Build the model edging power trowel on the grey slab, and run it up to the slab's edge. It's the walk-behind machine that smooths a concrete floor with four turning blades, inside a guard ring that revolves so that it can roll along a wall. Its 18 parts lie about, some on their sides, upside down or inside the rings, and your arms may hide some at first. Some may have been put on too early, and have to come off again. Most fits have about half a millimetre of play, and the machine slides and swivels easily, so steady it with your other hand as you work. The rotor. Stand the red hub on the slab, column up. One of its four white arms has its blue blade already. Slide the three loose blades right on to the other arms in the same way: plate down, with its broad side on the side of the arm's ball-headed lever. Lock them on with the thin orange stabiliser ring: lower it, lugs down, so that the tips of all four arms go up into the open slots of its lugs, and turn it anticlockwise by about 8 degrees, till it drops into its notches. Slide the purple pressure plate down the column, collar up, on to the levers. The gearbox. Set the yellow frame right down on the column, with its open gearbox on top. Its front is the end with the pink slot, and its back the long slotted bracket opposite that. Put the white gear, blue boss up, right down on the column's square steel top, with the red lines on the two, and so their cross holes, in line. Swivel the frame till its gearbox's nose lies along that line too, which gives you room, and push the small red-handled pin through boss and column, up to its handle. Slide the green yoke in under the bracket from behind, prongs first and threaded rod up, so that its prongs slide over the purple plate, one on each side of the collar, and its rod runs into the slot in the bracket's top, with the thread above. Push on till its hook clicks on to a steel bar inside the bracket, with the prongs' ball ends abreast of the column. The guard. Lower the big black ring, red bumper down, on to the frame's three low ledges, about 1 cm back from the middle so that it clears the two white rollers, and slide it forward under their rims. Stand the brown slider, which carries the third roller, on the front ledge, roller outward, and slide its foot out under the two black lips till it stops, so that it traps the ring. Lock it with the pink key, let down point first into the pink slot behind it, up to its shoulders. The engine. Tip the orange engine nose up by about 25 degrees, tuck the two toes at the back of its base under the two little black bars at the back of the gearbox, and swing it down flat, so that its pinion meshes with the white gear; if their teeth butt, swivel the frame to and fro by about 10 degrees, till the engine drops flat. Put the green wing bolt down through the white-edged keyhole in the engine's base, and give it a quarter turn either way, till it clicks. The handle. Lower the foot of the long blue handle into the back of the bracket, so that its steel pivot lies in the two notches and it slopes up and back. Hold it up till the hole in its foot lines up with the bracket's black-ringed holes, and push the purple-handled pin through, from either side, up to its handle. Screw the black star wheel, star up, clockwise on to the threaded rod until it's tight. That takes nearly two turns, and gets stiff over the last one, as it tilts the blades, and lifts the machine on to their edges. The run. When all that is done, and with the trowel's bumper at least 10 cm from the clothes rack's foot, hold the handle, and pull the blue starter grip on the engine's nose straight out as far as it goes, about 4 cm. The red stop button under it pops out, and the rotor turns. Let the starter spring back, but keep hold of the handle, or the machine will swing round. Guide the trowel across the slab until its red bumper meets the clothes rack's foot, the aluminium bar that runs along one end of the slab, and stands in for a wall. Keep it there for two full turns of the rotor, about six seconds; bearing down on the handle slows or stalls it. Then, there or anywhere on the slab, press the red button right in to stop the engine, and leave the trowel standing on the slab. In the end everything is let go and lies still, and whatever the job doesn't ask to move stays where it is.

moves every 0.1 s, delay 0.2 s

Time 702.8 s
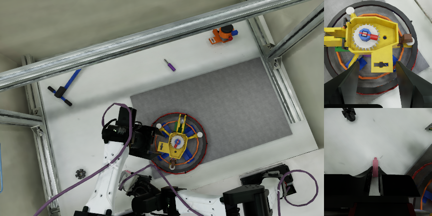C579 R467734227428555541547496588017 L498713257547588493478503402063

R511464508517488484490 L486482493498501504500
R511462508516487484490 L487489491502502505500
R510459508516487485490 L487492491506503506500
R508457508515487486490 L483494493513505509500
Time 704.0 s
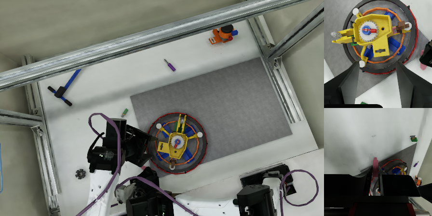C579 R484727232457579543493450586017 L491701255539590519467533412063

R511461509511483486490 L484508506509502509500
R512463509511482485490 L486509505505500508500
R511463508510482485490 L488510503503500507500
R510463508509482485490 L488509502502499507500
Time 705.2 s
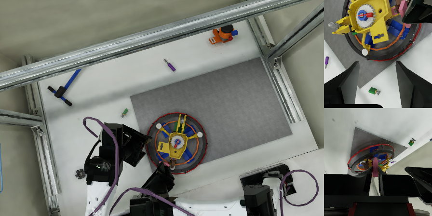C579 R501716237489588546427461557017 L485702257530590531459542419063

R513477505504481482490
R514479505503480481490
R514481505503480481490
R513483504502481482490
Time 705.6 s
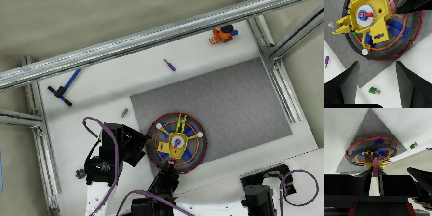C579 R506713239500588547413477543017 L485702257530590532459542419063

R512484504502483484490
R509488503502486488490
R506491503501489491490
R502496503501492495490
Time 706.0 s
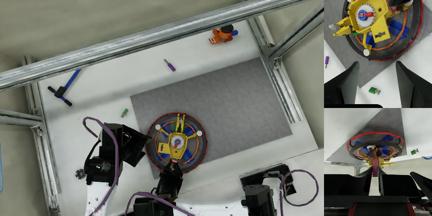C579 R511711240509587548405494530017 L485702257530590532459542419063

R502500503501494498490
R501502503502496499490
R499501503502497501490
R494499502501497503490
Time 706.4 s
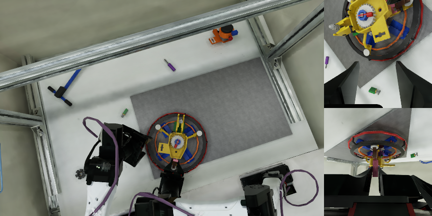C579 R513713240513587548403501524017 L485702257530590532459542419063

R493501503501497504490
R494503503501497503490
R494501503501498504490
R494498502501498504490
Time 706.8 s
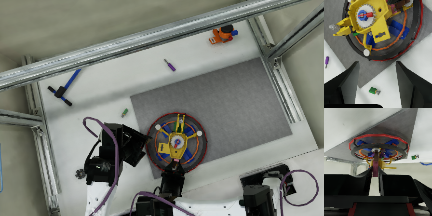C579 R513715240514587548403503523017 L485702257530590531459542419063

R494496502501498504490
R494495502501498503490
R494494502502498503490
R494494502502498503490
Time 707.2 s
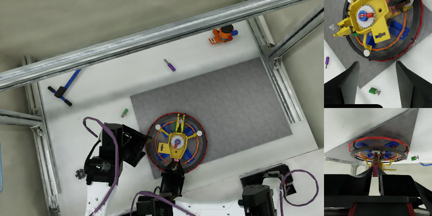C579 R513716240513587548403502523018 L485702257531590531459542419063

R495494502502498503490
R495494503502498503490
R496494503501499503490
R498494502
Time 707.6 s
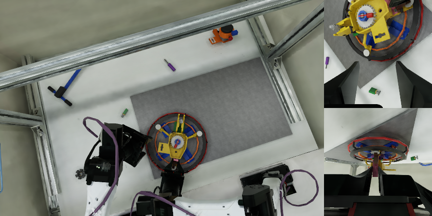C579 R513716240512587548403502522018 L485702257531590531459542419063

R500494502
R501495501
R502497501
R502500500
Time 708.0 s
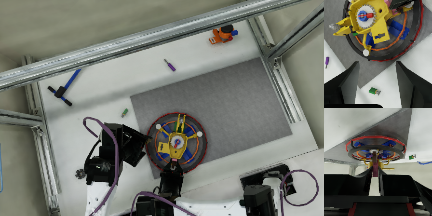C579 R512715240510587549402499521018 L485702257531590531459542419063

R501501500
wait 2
L503502499496499498506
L506503498491497497506
L511505498485495495500
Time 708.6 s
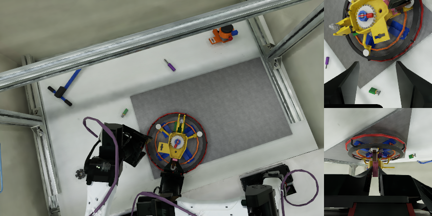C579 R512714241509587549402499521018 L485702257531590531459542419064

L514507499480494493500
L516506500477492492500
L516505499477492491500
L514502497482494493500
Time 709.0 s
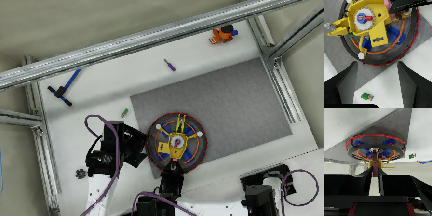C579 R512714241509587549402499521018 L487704256533592521465532412069

L514501496484495493500
L513500496484495494500
L514501497483495494500
L514502497483495494500
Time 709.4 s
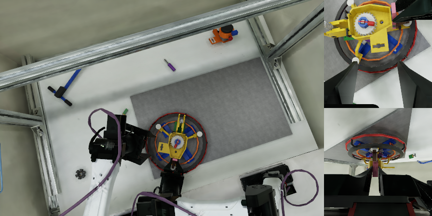C579 R512714241509587549402499521018 L490706256538592508474519405069

L514503495482495494500
L512500495487497495500
L509498496491499496500
L507497497495500498500
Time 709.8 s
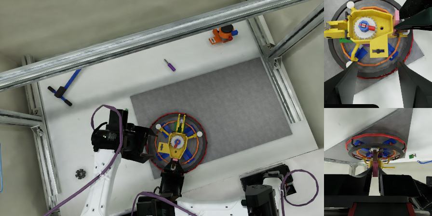C579 R512714241510587549402499521018 L492708256542591497480506402069

L506497498497501498500
L506497499
L506497500
L505498500
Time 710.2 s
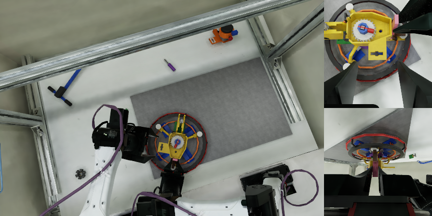C579 R512714241510587549402499521018 L493707255544590494481503402069

L503500499
L501501499
hold
hold
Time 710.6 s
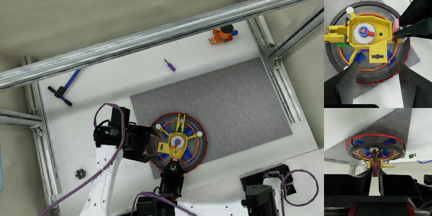C579 R512714241509587549402499521017 L494707255545589492480502402069

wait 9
L502506499500499501500
L505511499
L504511498
L505515497
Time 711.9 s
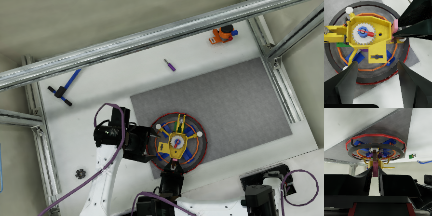C579 R512714241510587549402499521017 L494707255545589492480501402069

L503516497500498501500
L503516497
L503516497
L502511498
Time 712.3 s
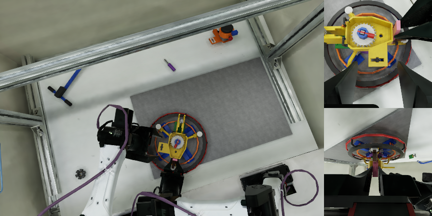C579 R512714241510587549402499521017 L496710255545589492481501402069

L503511499
L503511498
L503512497
L501510497
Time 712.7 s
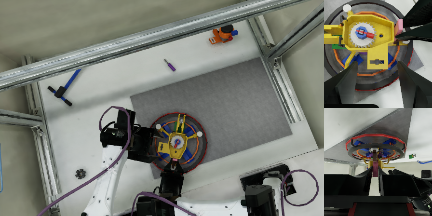C579 R512714241510587549402499521017 L497712255545589493482501402069

L500508498
L499506498
L499506497
L499506496
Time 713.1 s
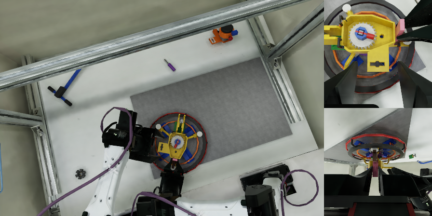C579 R512714241510587549402499521017 L498714255545589493482501402069

L499506496
L499505497500500500460
L499502499500500500460
L499500500501500500460
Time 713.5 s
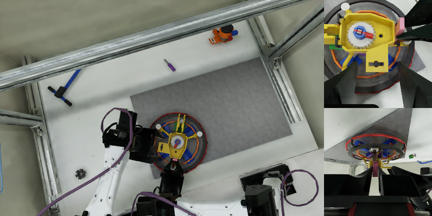C579 R512714241510587549402499521017 L498715254545589492482501402064

L499499500501500500464
L499499500501500500464
L499499500501500500464
hold
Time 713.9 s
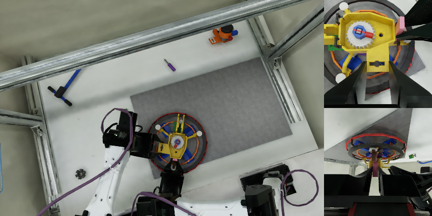C579 R512714241510587549402499521017 L498715254545589493482501402037

hold
hold
hold
hold
R501501499500498500490
